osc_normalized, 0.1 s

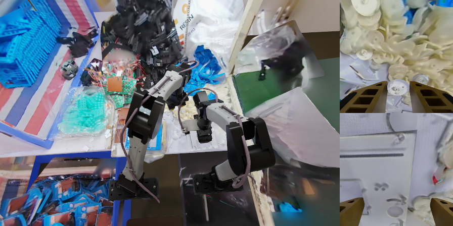R 235 -139 17, 2 0 -100, 100 7 2, 77. L 359 -27 50, -2 1 -100, 25 -97 -1, 24. Camera -85 29 842, 46 -3 -89, -7 -100 0

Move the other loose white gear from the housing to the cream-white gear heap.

[0.000, 0.000, 0.000, 0.002, -0.003, 0.000, -0.62, 0.008, -0.008, -0.014, 0.000, 0.000, 0.000, 0.70]
